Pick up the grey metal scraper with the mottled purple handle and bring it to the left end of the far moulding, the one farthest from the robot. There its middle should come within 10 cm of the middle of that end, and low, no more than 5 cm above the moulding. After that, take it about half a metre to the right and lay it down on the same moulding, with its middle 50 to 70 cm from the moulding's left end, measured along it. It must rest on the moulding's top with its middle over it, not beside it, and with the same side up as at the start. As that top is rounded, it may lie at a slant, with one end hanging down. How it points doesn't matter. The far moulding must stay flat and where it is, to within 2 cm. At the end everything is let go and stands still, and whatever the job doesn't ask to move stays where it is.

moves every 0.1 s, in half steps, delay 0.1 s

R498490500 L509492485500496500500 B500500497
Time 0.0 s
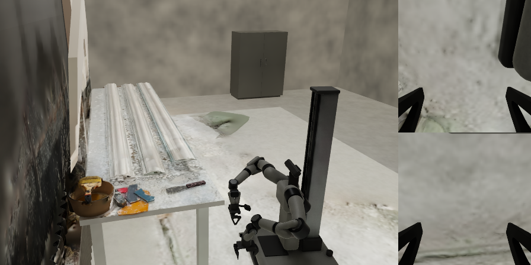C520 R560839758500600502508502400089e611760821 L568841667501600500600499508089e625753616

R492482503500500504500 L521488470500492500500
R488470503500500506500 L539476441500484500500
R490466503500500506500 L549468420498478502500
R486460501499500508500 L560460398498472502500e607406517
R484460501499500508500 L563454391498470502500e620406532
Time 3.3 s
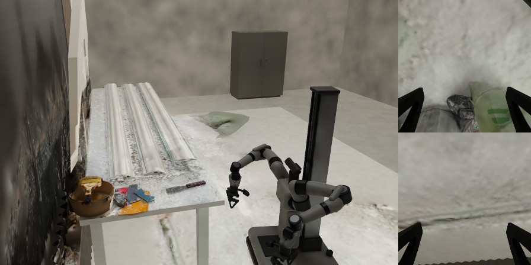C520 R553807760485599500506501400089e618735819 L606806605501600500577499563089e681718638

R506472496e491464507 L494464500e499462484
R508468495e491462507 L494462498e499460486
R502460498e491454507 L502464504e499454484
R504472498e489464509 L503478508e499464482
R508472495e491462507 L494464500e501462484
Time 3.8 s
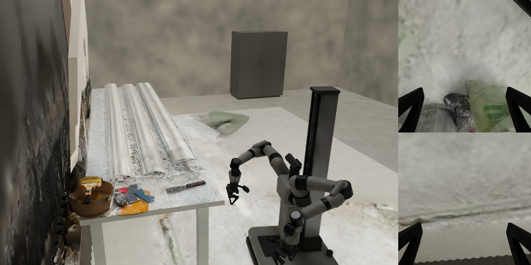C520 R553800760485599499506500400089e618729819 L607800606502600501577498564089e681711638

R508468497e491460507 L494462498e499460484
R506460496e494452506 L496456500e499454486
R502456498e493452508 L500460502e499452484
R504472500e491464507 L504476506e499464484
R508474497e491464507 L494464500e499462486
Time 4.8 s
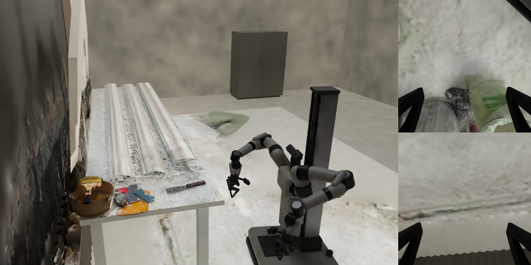C520 R553786760485599499507500400089e618714819 L607785605501600501577498563089e681697638

R502456498e494452506 L496454500e499452486
R504458498e491452507 L505464508e499450484
R506456496e492450505 L494452500e499450486
R502456498e493450507 L496456502e499452484
R504472498e491464507 L503478508e499464484
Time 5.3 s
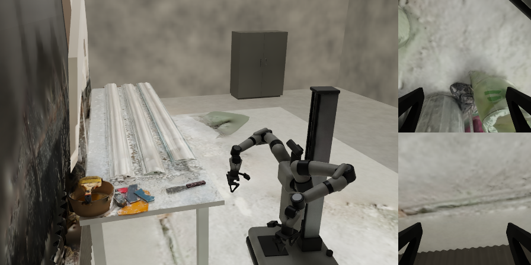C520 R553777760485599500507501400089e618705819 L606776605501600500577500563089e681688638

R508472497e491464507 L492464499e499462486
R506468494e494462506 L494462496e499462486
R502460498e491454507 L502466502e499456484
R504472498e489464507 L503478508e501464482
R506472498e491464507 L494464500e501462484
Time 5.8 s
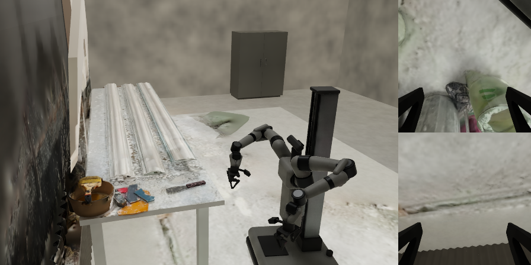C520 R553771760485599499506500400089e618699819 L607770606502600501577498564089e681681638

R506468496e491462507 L494462498e499460486
R506460498e494454506 L496456498e499454488
R502456498e494452506 L498460500e499452486
R504456498e491450507 L502462506e499450484
R506458498e494450506 L494450500e501450486
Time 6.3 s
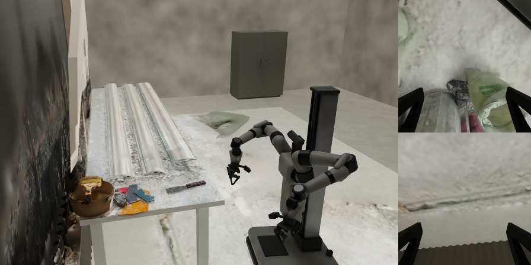C520 R553763759485599499507500400089e618692819 L607763605501600501577498563089e681674638

R502456500e494450506 L496456502e501452486
R504472500e491464507 L505478508e501464484
R508474499e491464507 L494464500e499462486
R506468498e494462506 L494462498e499460486
R502460500e491454507 L502466502e499456484
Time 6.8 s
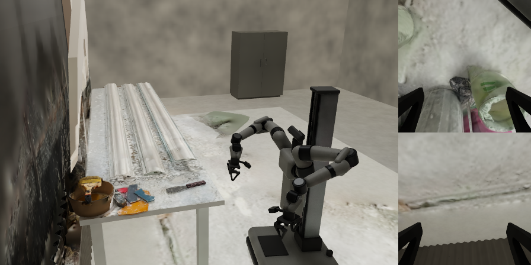C520 R553756760485599499507500400089e618684819 L605754604500600499578500563089e681667638

R506472498e491464507 L503478508e499464482
R508472497e491462507 L492462499e499462484
R508468497e492460505 L492460497e499460486
R506460498e494454506 L496456500e499454488
R500456498e494452506 L500460502e499454486
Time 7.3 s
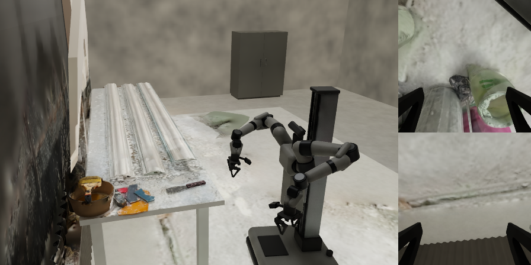C520 R553749760485599499507500400089e618677819 L606747605500600500578500563089e681660638

R504460498e491452507 L502462506e499452484
R506456496e492450505 L492450499e499450486
R502456498e493450507 L496456500e499452484
R504472498e491464507 L505480508e499464484
R508472497e491464507 L494464500e499462486
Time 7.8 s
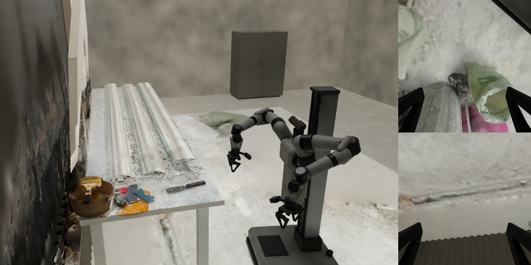C520 R553741760485599499507500400089e618669819 L607741606502600501577498563089e681651638

R506466496e494462506 L494462498e499460486
R502458498e491454507 L502466504e499456484
R504472498e491464507 L503478508e501464482
R506472498e491462507 L492464499e501462484
R508470499e494460506 L494462498e499460486
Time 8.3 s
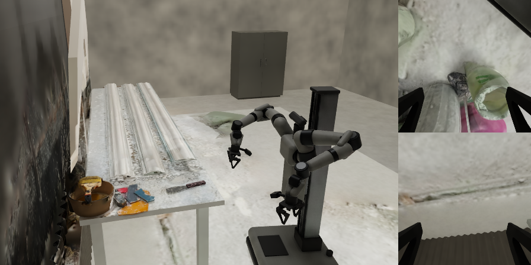C520 R553734760485599499507500400089e618662819 L607734606502600501577498563089e681645638

R506460496e494454506 L496456500e499454488
R502456496e494452506 L498458502e499452486
R504458498e491450507 L502462506e499450484
R506456498e494450506 L494452500e499450486
R502456498e491452507 L496458500e499452484
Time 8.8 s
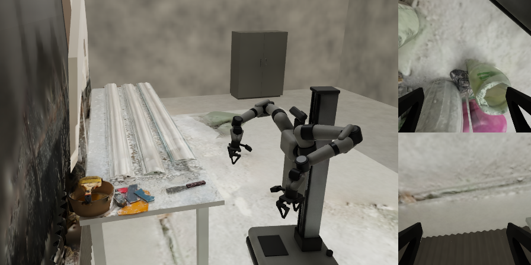C520 R553726760485599500507501400089e618655819 L606725605501600500578500563089e681637638

R504472498e491464507 L504478506e501464484
R508472497e491464507 L492464499e501462486
R508468497e494462506 L494460498e501460488
R506460498e494454506 L496454500e499454488
R502456500e494452506 L498458500e499454488
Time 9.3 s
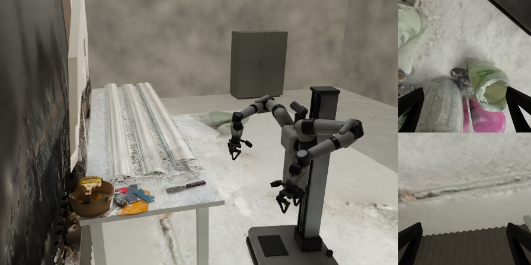C520 R553719759485599499507500400089e617648819 L606718605501600500578500563089e681630637

R504470502e494462506 L502474506e499464486
R506484500e494476506 L494478500e499476488
R506494498e494488506 L494490500e499488488
R504498498e494492506 L496496502e499494488
R506500498e494494506 L496498502e499494488
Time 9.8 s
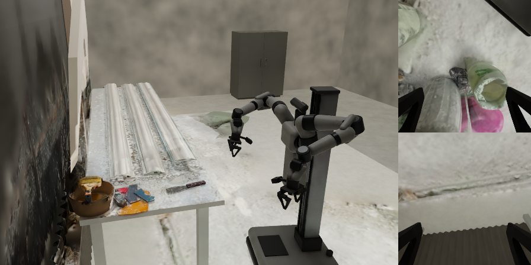C520 R554715759486599499507500400089e618643819 L607714606502600501577498563089e681625638

R504500498e494494506 L496498500e499494488
R506500498 Le499494488
Le501494488
Le501494490
Le501494490
Le501494490
Le501494490
Le501494490
Le501494490
Le501494490
Le501494490
Le501494490
Le501494490
Le501494490
R500484500e498486500 L500482500e500484500
R500470500e498472500 L500468500e500470500
R496458500e496460502 L506466504e502460498
R492456501e492456503 L514472505e503456490
R498456498e490452505 L510464505e501450488
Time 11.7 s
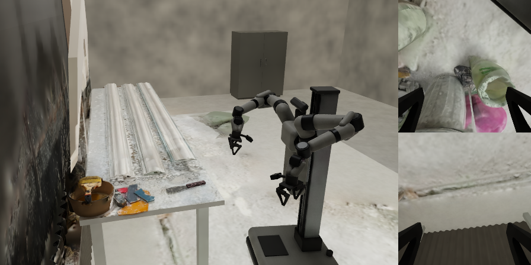C520 R554711759485599499506500400089e619639818 L605709605500600499577500563089e680622639

R500456500e492452505 L500452500e501450490
R496454502e492452505 L502458500e501452488
R500458502e489450507 L509464507e503450486
R500456500e492450505 L500450500e503450488
R498456502e491452507 L502456500e503452486
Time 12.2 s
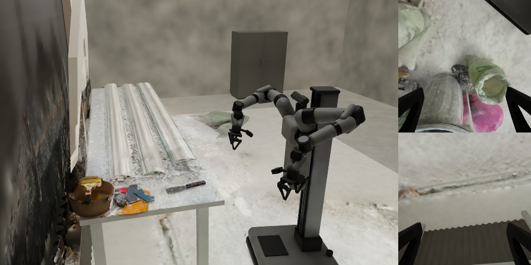C520 R554702759485599499507500400089e618630818 L605700605500600499578500563089e680613639

R498456500e489450507 L509464507e501450486
R502456498e492450505 L500452500e501448488
R500454500e494450506 L498450496e501450490
R496454502e494452506 L504458500e501452488
R500458502e491452507 L509464507e503450488
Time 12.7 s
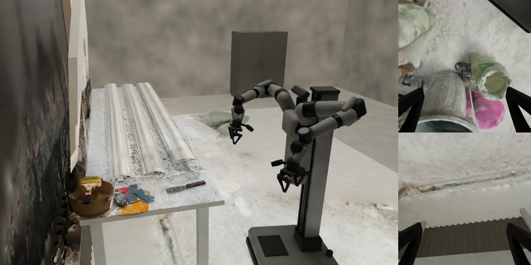C520 R554693759485599499507500400089e619621818 L605692605500600500578500563089e680604639

R502456500e492452505 L500450500e503450490
R496454500e492452505 L502458500e501452488
R500456500e490450505 L509464507e503450486
R500454500e492450505 L500452502e503450488
R496454502e492452505 L502456500e503452486
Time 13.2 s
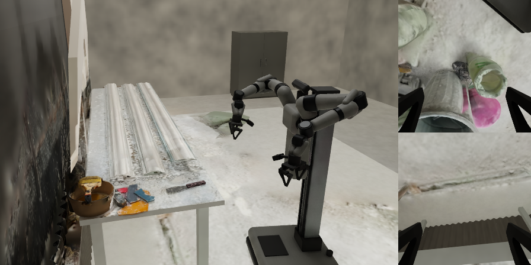C520 R554684759485599499507500400089e618613818 L605683605500600499578500563089e680595639

R498458502e489450507 L509464507e503450486
R500456500e492450505 L500450500e501448488
R500454500e494450506 L498450498e501450490
R496454502e494452506 L504460500e501452488
R500456502e491452507 L509464507e503450488
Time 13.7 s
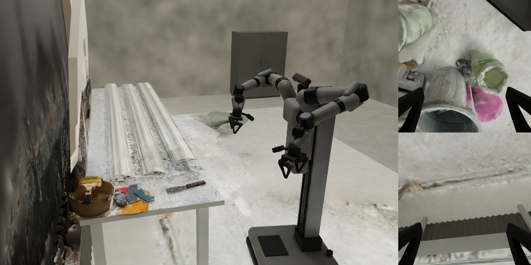C520 R554676759485599499507500400089e618604818 L605674605500600500578500563089e680587639

R502456500e492452505 L500450500e503450490
R498458500e492456505 L502460500e503456488
R498474502e492468505 L511484509e503468486
R502486500e492480505 L498480500e501478490
R500496502e494490504 L498488496e501490492
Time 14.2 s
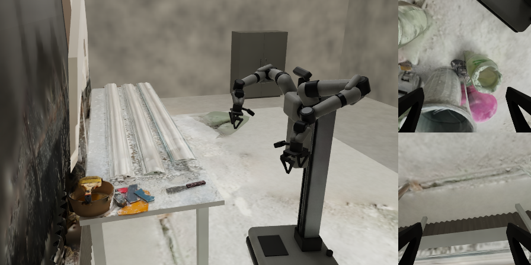C520 R554668759486599498507499400089e618597818 L607668606501600501577498563089e681579638

Re494496504 L502496498e501494492
Re494496504 Le501496492
hold
hold
hold
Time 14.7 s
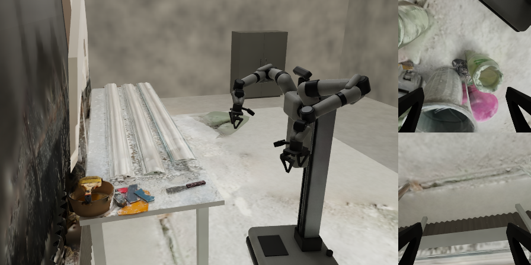C520 R554668759486599498507499400089e618596818 L606667606501600501577499563089e681579638

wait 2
B505499503
B510497505
B514496507
B517494508
B518493508
B518493508
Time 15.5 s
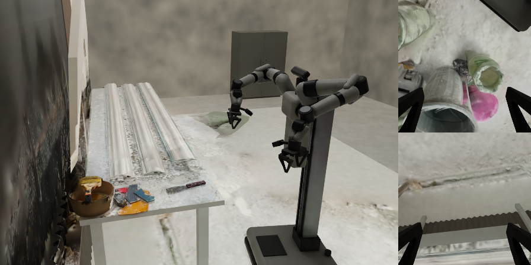C520 R551668758486599498508499400089e614597819 L604667606501600500577499564089e678579639

B518493508
B518493508
B518493508
B518493508
B518493508
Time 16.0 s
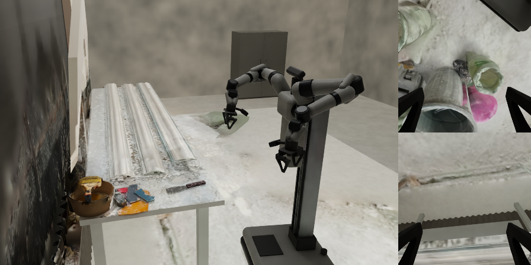C520 R544668758486599498510499401089e606597819 L601667606501600500575499566089e674579641

B518493508
B518493508
B518493508
B518493508
B518493508
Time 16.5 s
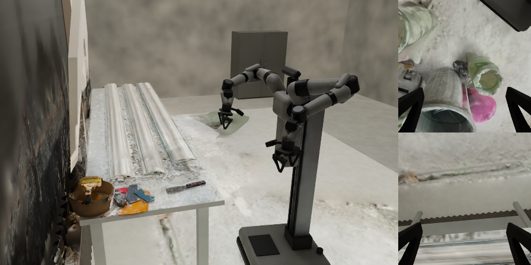C520 R537668757486599498513499401089e598597820 L597667606501600500574499567089e670579643

B518494508
B518494508
B518493508
B518493508
B518493508
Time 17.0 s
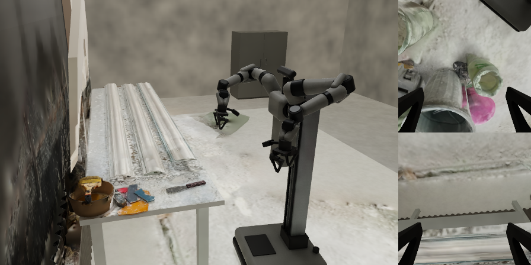C520 R530668756486599497515499401089e590597820 L594667607501600501572499569089e666579645

B518493508
B518493508
B518493508
B518493508
B518493508
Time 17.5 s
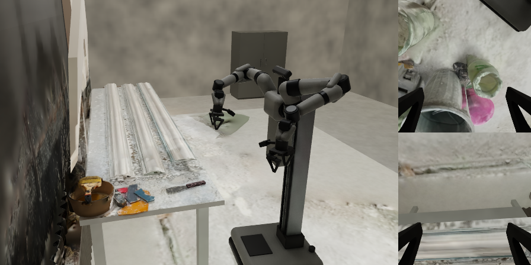C520 R524668754486599497517499401089e581597820 L590667607501600501571499571089e661579647

B518493508
B518493508
B518493508
B518493508
B518493508
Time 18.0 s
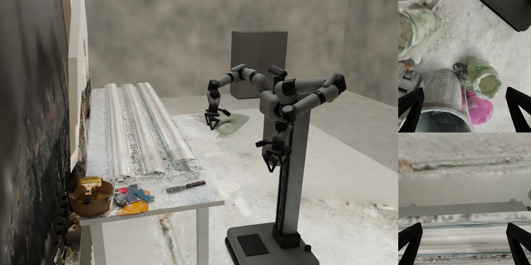C520 R517668753486599497519499402089e573597820 L587667607501600501569499572089e657579648

B518493509
B518493508
B518493508
B518493508
B518493508
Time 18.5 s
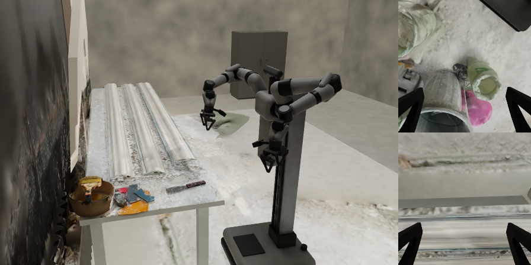C520 R510668752486599497521499402089e565597820 L583667607501600501568499574089e652579650

B518493508
B518493508
B518493508
B518493508
B518493508
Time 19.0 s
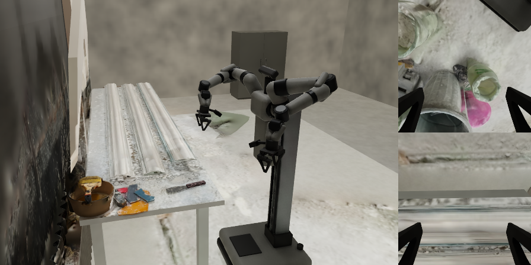C520 R504668750487599496523499403089e557597819 L580667607501600501566499575089e648579651

B517494508
B517494508
B517493508
B518493508
B518493508
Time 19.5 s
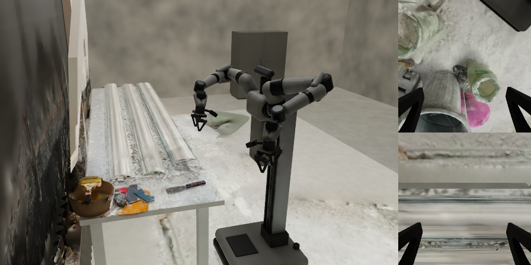C520 R497668748487599496525499403089e549597818 L576667607501600501565499576089e644579653

B518493508
B518493508
B518493508
B518493508
B518493508
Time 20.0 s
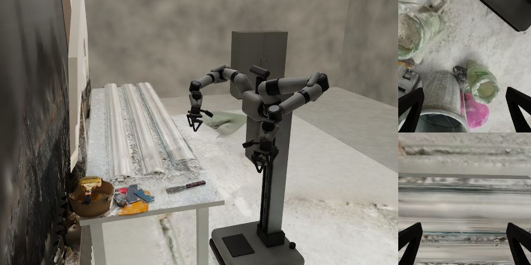C520 R491668746487599496527499404089e541597818 L573667607501600501563499578089e639579654

B518493508
B518493509
B518493509
B518493508
B518493508
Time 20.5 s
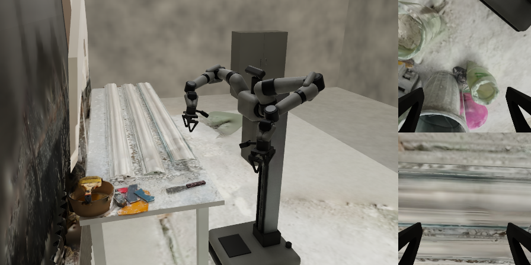C520 R484668744487599495530499404089e533597817 L569667606501600501561499579089e635579655

B518493508
B517493508
B517493508
B517493508
B518493508
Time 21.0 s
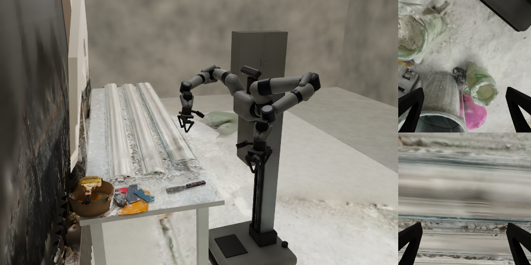C520 R478668742487599495532499405089e525597815 L566667606501600501559499580089e630579656

B518493508
B518493508
B518493508
B518493508
B518493508
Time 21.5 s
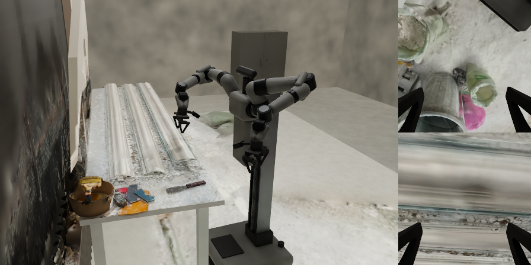C520 R471668740487599495534499406089e517597814 L562667606501600501558499582089e625579657

B518493508
B518493508
B517493508
B517493508
B517493508
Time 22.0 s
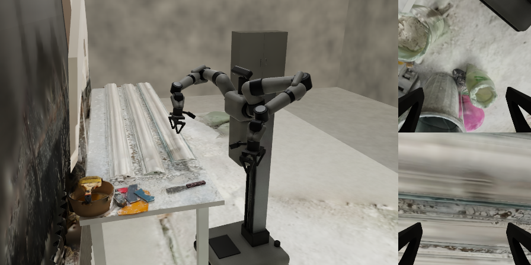C520 R465668737487599495536499407089e509597813 L559667605501600501556499583089e621579658

B518493508
B518493508
B518493508
B518493508
B518493508
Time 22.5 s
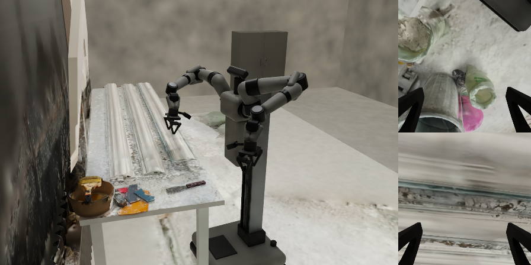C520 R459668735487599494538499407089e501597811 L555667605501600501554499584089e616579659

B518493508
B518493508
B517493508
B517493508
B517493508
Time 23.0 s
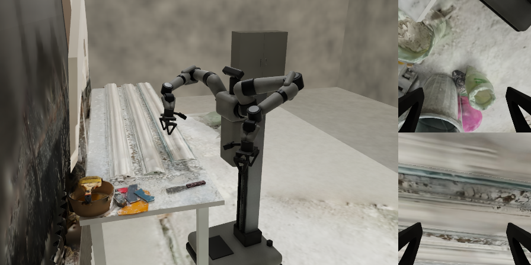C520 R452668732487599494540499408089e493597809 L552667604501600501552499585089e611579659

B518493509
B518493508
B518493508
B518494508
B518494508
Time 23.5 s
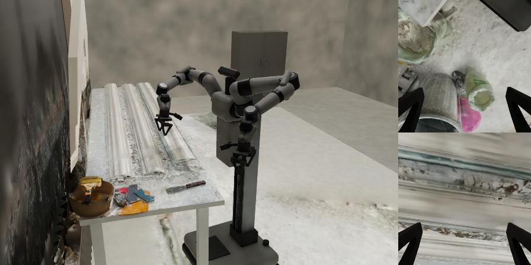C520 R446668729488599494542499409089e485597807 L548667604501600501550499586089e607579660

B518494508
B518494508
B518494508
B513496506
B508498503
